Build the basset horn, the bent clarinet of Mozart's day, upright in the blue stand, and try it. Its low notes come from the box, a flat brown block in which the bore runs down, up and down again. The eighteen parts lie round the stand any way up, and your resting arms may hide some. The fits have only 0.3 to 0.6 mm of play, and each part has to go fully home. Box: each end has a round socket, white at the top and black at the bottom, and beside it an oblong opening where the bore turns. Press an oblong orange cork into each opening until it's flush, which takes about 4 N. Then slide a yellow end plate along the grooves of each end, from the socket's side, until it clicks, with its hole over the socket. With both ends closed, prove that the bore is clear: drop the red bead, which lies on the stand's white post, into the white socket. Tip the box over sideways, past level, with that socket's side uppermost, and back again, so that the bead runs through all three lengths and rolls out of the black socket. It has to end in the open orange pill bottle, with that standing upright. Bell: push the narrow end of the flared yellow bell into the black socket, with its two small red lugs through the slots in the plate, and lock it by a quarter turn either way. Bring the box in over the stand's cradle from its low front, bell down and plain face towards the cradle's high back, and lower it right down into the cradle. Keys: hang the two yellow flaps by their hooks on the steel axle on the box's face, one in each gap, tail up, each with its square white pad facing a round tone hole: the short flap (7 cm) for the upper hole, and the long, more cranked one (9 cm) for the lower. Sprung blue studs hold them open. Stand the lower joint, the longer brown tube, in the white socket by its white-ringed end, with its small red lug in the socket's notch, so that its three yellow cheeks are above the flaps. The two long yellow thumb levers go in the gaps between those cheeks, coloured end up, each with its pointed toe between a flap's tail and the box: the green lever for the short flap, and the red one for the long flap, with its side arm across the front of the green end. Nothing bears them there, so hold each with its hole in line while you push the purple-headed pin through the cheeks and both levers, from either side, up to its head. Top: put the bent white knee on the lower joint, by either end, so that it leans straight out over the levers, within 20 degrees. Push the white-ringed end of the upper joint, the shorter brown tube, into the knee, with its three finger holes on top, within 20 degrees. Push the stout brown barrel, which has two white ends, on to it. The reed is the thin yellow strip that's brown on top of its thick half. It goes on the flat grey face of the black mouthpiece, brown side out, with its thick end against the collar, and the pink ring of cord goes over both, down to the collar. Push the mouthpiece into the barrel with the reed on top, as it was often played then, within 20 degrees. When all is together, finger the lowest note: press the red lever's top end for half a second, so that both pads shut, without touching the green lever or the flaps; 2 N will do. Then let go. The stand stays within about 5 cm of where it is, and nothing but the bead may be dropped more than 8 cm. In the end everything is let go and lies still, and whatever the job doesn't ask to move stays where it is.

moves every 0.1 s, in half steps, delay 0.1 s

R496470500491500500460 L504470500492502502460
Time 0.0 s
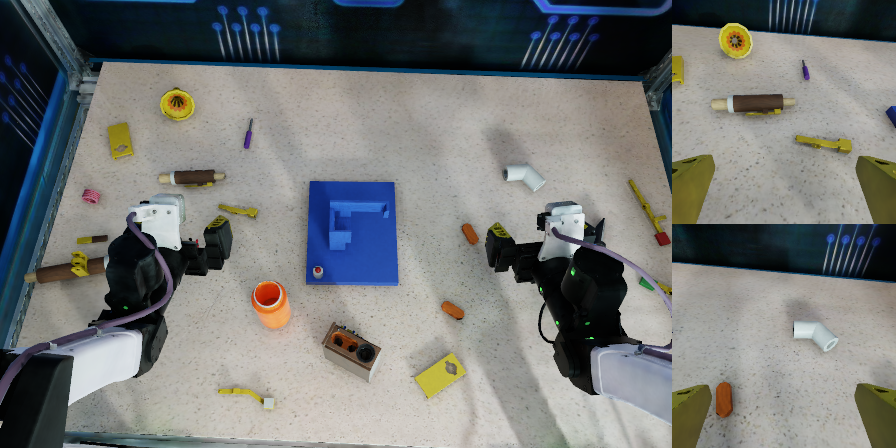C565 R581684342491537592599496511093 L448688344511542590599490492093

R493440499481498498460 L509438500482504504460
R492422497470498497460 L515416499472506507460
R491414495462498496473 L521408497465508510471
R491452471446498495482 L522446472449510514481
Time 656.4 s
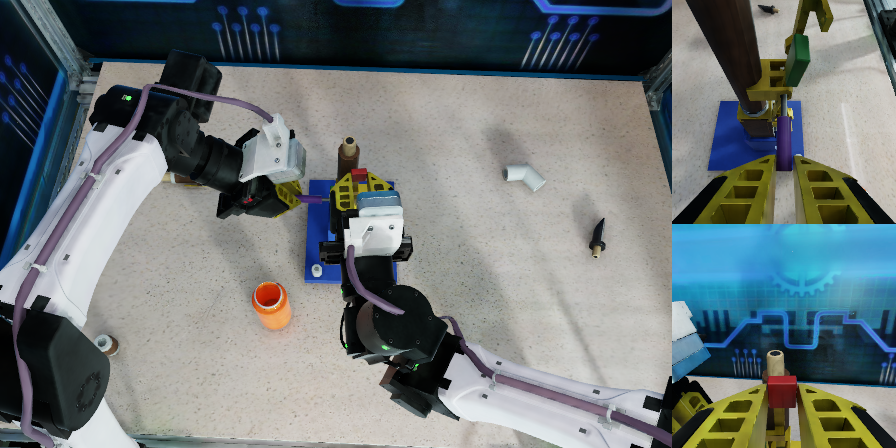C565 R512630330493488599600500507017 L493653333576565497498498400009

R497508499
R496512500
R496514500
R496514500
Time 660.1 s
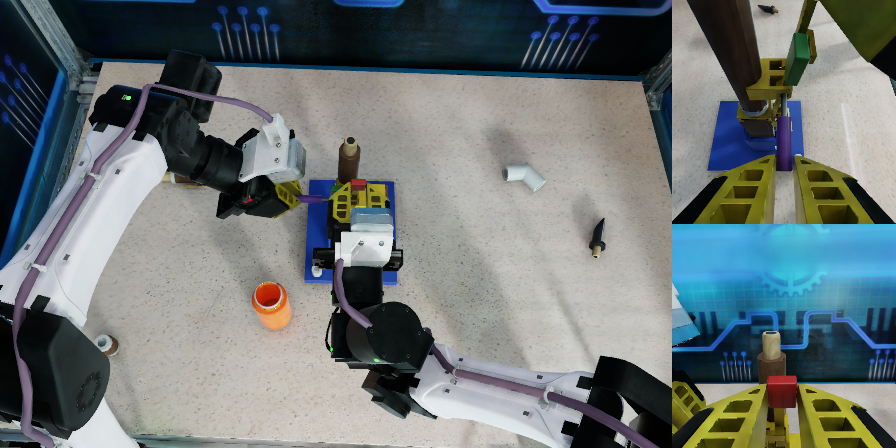C565 R512636330501484599600500499017 L493653333576565497498498400009

R503492510495498504490
R505484506499498507490
R504484505501500506490
R504486505
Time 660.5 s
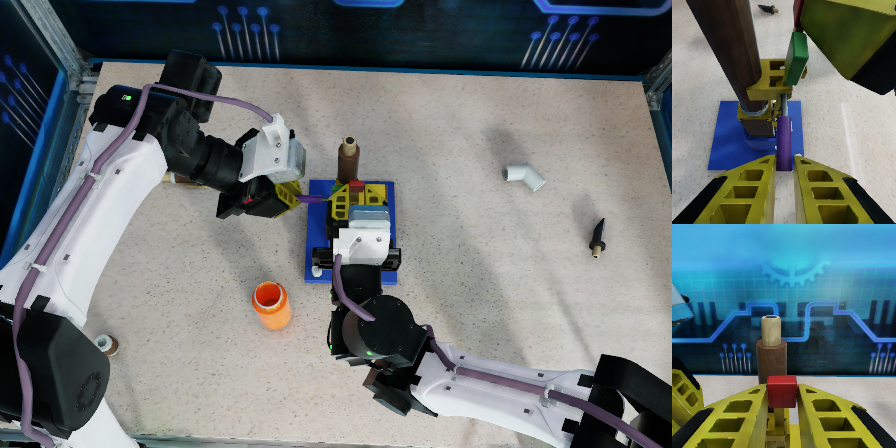C565 R512638331500487599600500500017 L493653333576565497498498400009

R502486504
R504488503
R504488505
R504486503
R504486503
R502488504
R503486505
R502488504
R502488504
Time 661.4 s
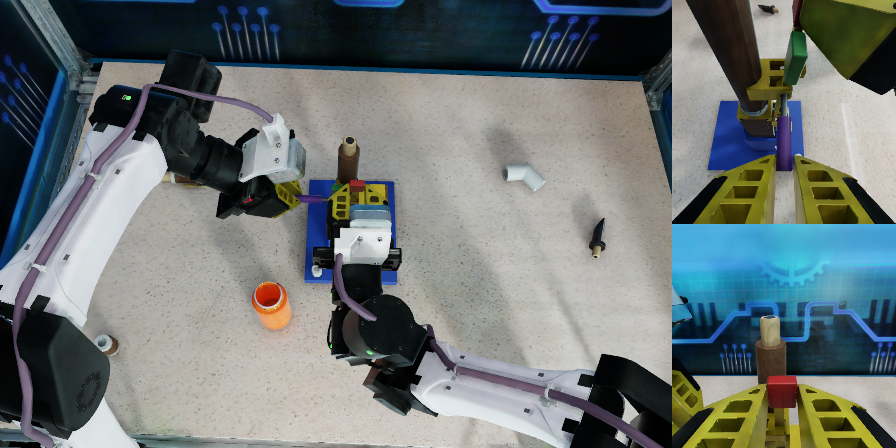C565 R512638331500487599600501500017 L493653333576565497498498400009

R501488502
R501488502
R501488502
R500488500
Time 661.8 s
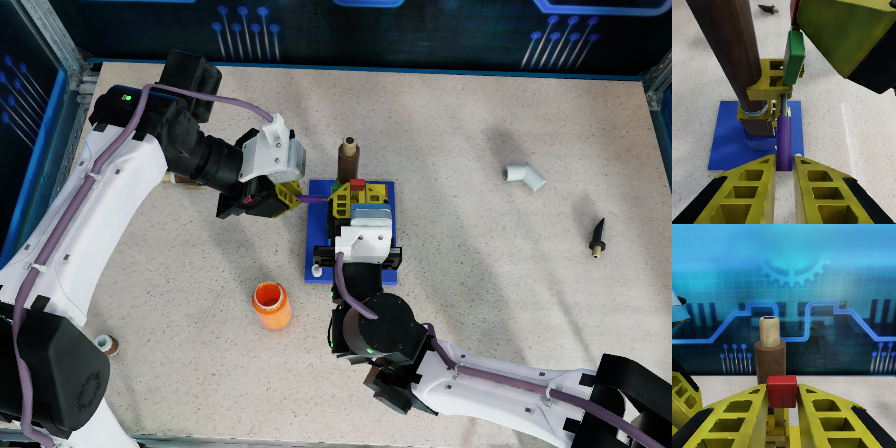C565 R512638332500487599600501500017 L493653333576565497498498400009

R502490499
R502490499
R502490499
R502490499
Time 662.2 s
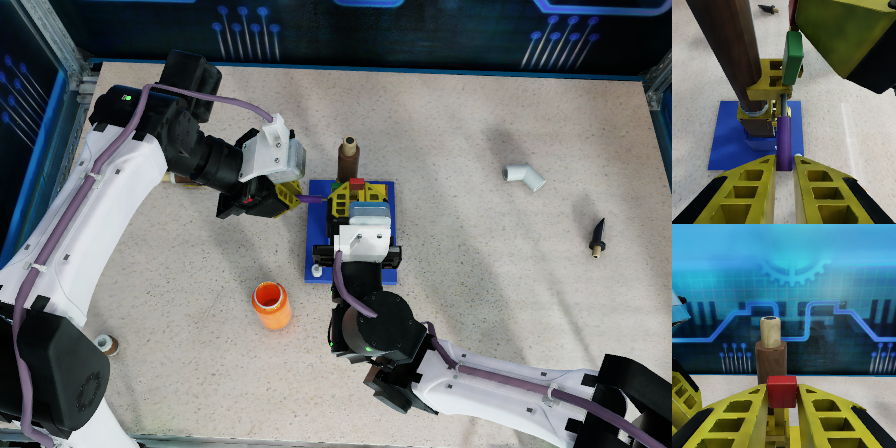C565 R512638332500488599600500500017 L493653333576565497498498400009

R502490499
R502492499
R502494499
R502496499
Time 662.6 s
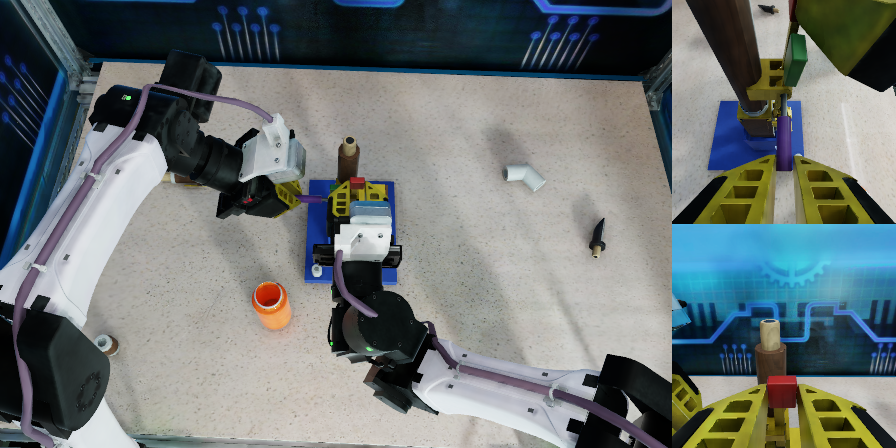C565 R512637332500487599600501500017 L493653333576565497498498400009

R502496499
R502496499
R502496499
R502496499
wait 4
R500498500503498501490
hold
hold
hold
R498504501
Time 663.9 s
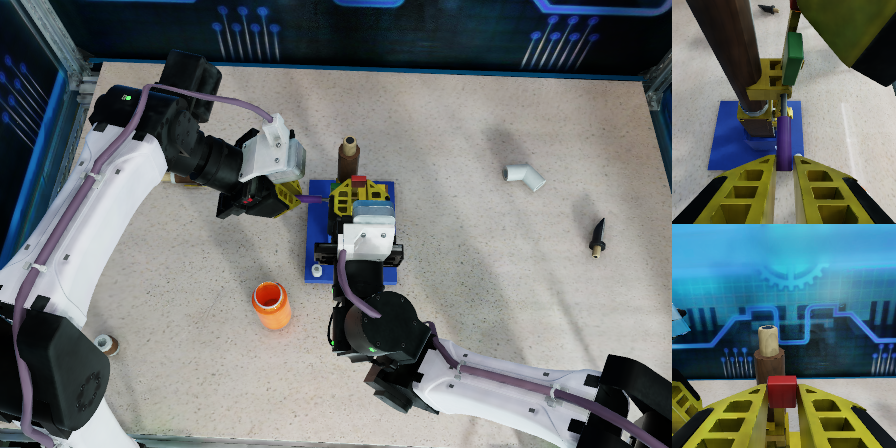C565 R512636332500486599600503500017 L493653333576565497498498400009

R498506501
R497506499
R497506499
R499506498
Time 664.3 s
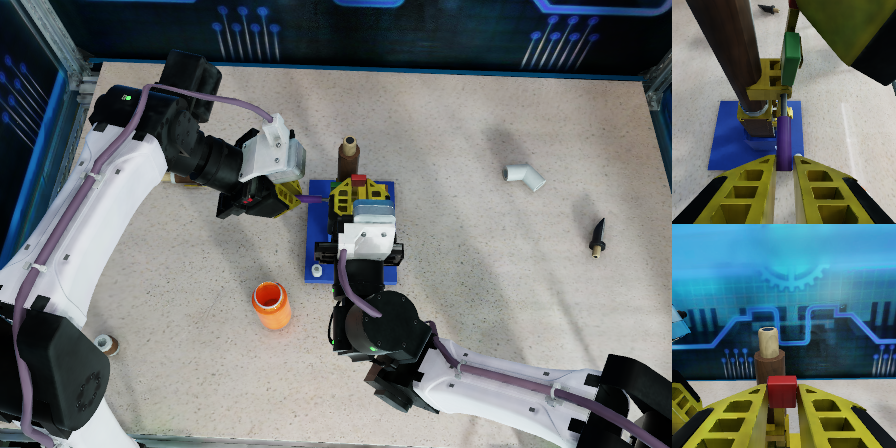C565 R512636332500486599600503500017 L493653333576565497498498400009

R499506498
R499506498
R499506498
R500506500
R500506500
R498508496
R496510495
R496506495
R496506497
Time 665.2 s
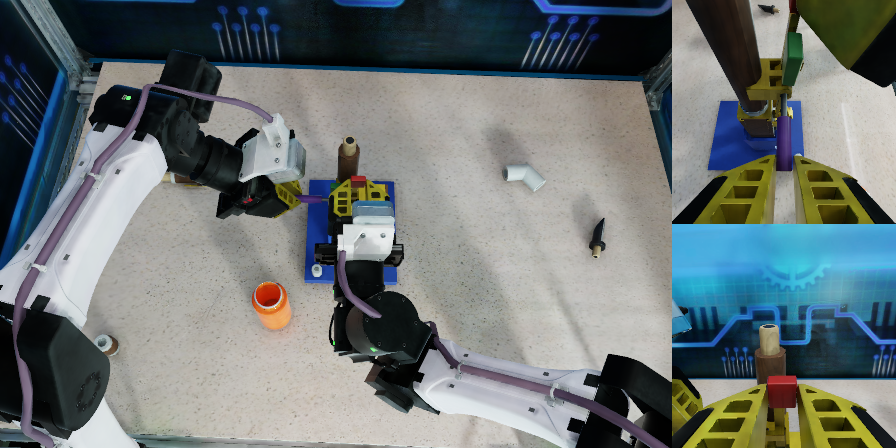C565 R512637332499486599600502501017 L493653333576565497498498400009

R499506498
R499506498
R499506498
R499506498
R500506500
R500506500
R500506500
R500506500
R500506500
R500508500
R500506500
R499508498
R497510499
R497510499
R498510501
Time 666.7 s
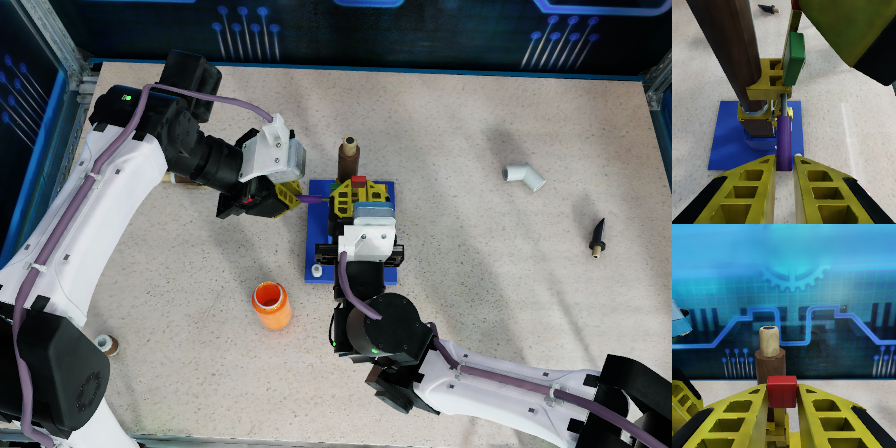C565 R512636332499485599600502501017 L493653333576565497498498400009

R498512501
R498512501
R498512501
R498508501
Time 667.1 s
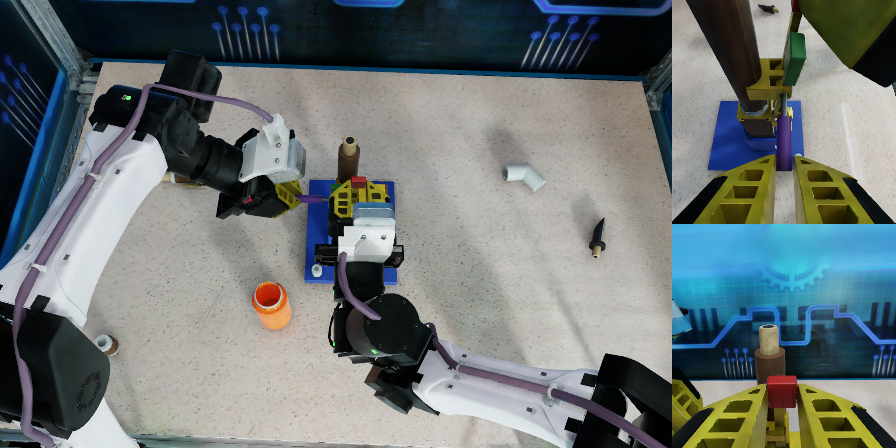C565 R512637332500485599600502501017 L493653333576565497498498400009

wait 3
R498496501
R499490503
R499490503
R499492503
R499492503
R501492502
R501492502
R499492503
R499492503
R501492502
R501492502
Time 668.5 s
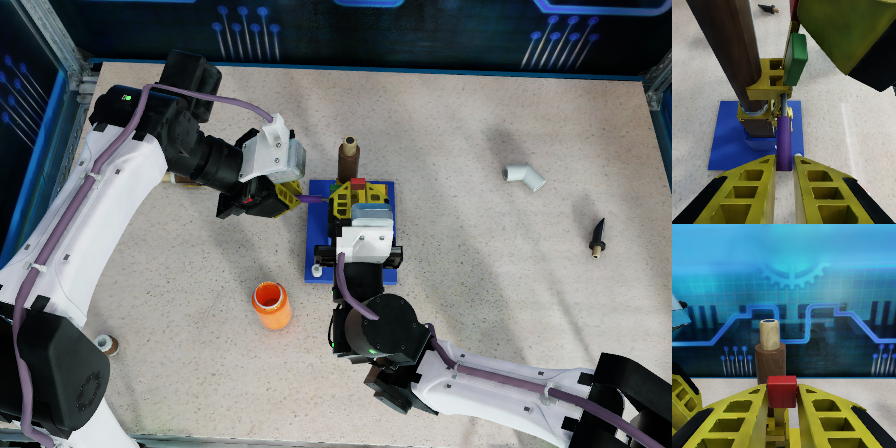C565 R512638332500486599600501500017 L493653333576565497498498400009

R501490502
R501490502
R501490502
R500490500
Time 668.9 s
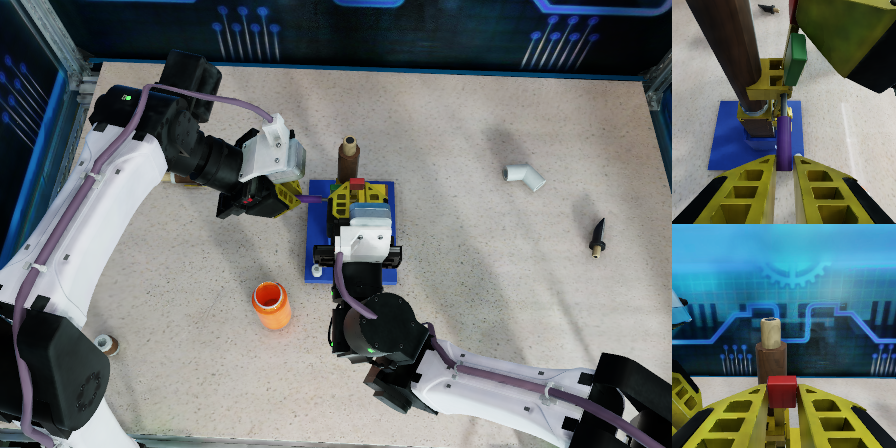C565 R512638332500487599600500500017 L493653333576565497498498400009

R500490500
R502490499
R502490499
R501492497
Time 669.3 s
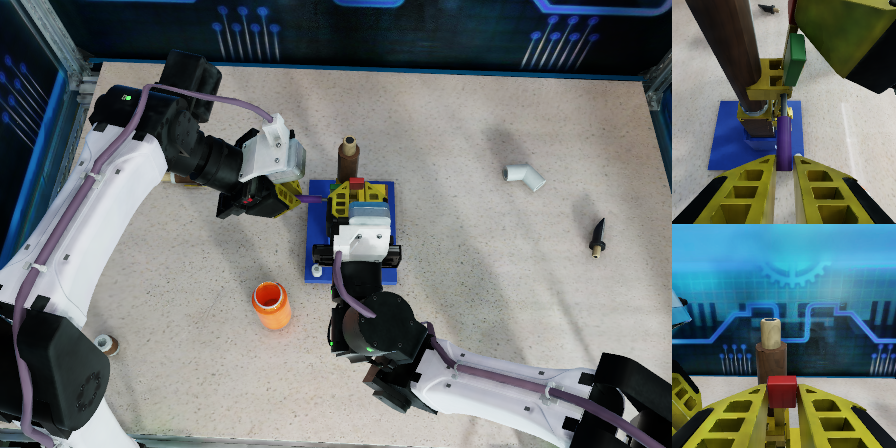C565 R512638332500487599600500500017 L493653334576565497498498400009

R501492497 L504502498
R502494499 L508502498
R502494499 L510502497
R502496499 L511502499
R501494497 L511502499
R500494500 L513502498
R500496500 L514502498
L515502499
L515502499
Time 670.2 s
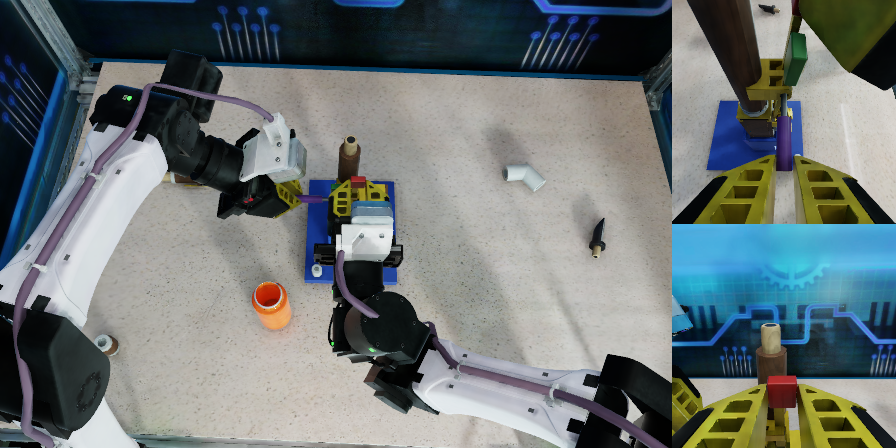C565 R512637332500486599600501500017 L493653333576565497499497400009

L514502498
R497502499 L513502498
R497504499 L510504497
R498504501 L508504498
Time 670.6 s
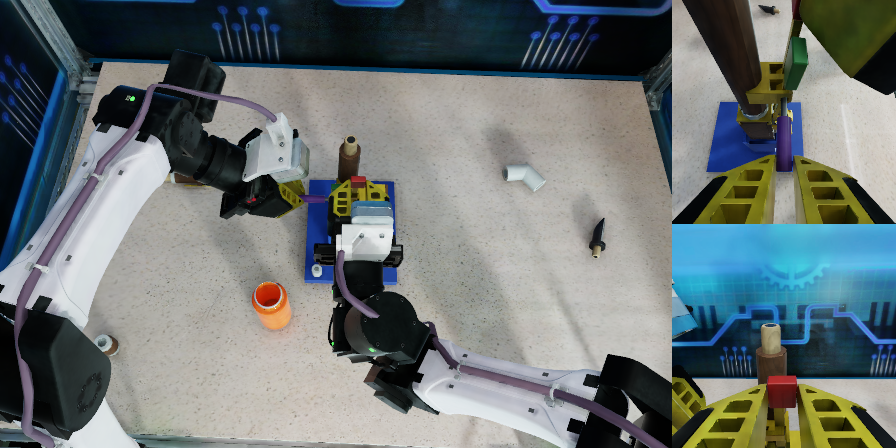C565 R512637332500486599600501500017 L494653334576565497499497400009

R500504500 L508504498
L506504499
R498502501 L506504499
L506504499
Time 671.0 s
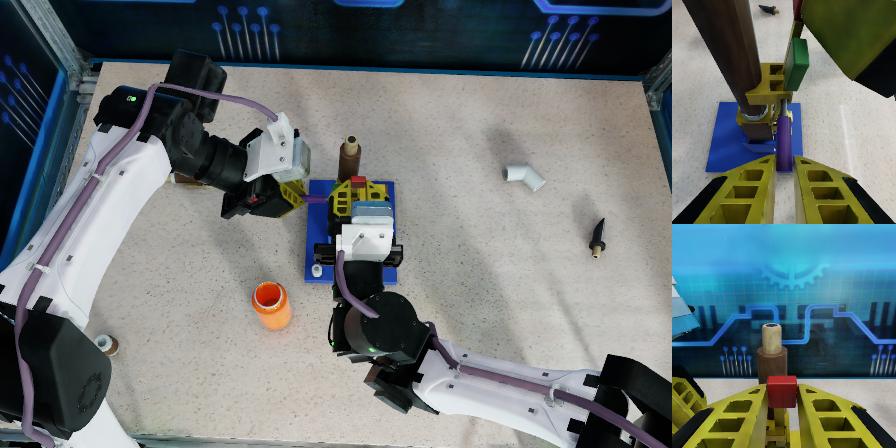C565 R512637332500486599600501500017 L494653333576565497499497400009

L506504499
L504502500
L504504498
L504502498
L504504498
L504502500
L504502500
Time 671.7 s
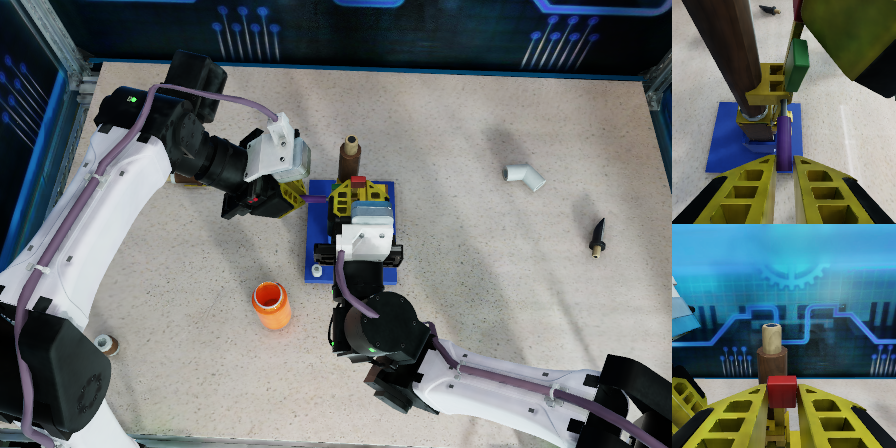C565 R512637332500486599600501500017 L494653333576565498500497400009

L504502498
L504502498
L504502500
L504502500
L504502498
R501504502 L504502500
R504504505499498503490 L504502500500500500492
R504506503 L506502499
R501506502 L509502500
R501508502 L504502498
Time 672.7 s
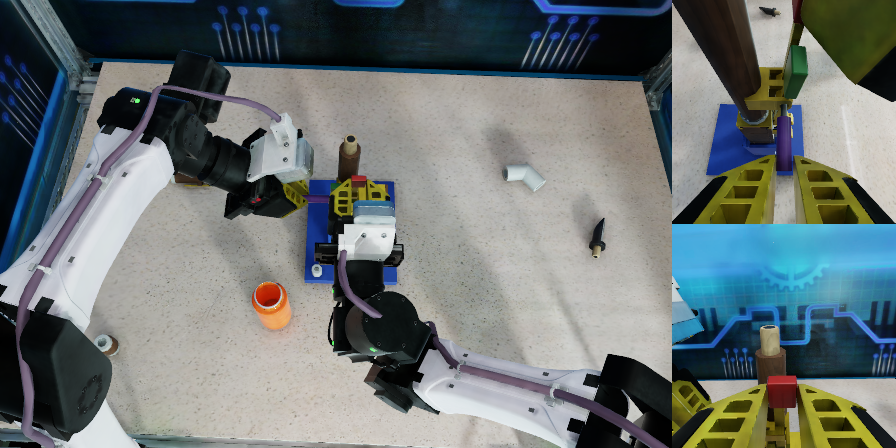C565 R512636332500486599600503500017 L496653334576565498499498400009

R501508502 L502502499
R501508502 L502502499
R501508502 L501502497
R501506502
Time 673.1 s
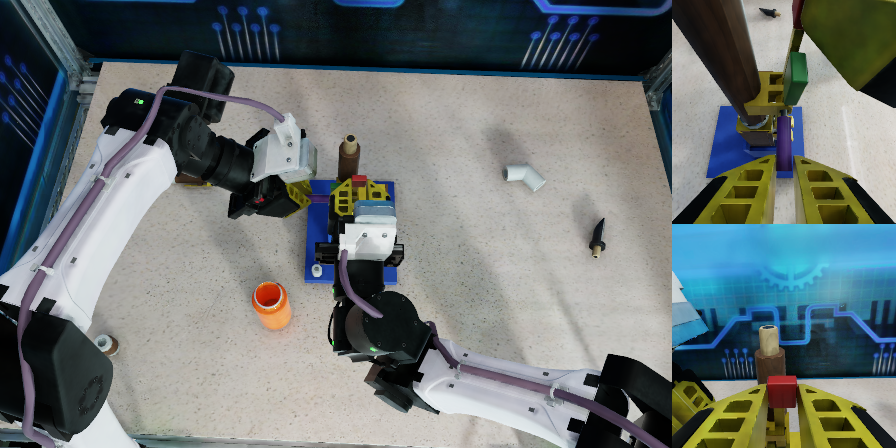C565 R512636332500486599600504500017 L497653334576565498499498400009

R500506500
R500506500 L498502496
R500506500 L496504497
R500506500 L496504497
R500506500 L498502496
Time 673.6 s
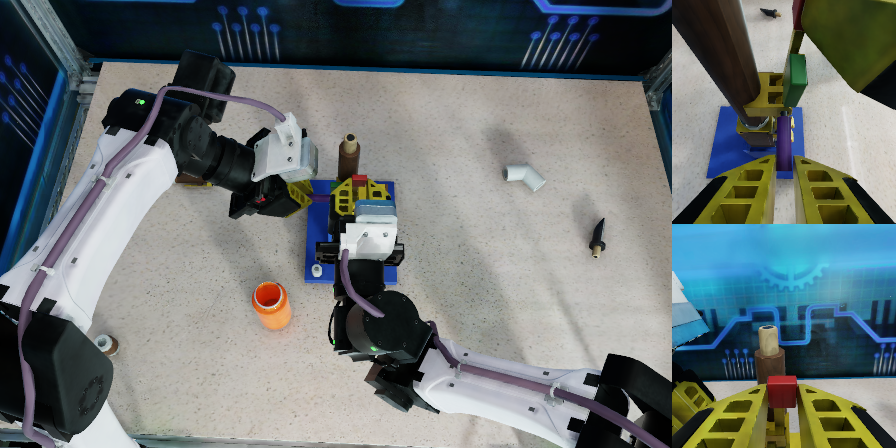C565 R513636332500486599600504501017 L497653334576565498499498400009

R500506500 L498502496
R500506500 L498502496
R500506500 L498502496
R500506500
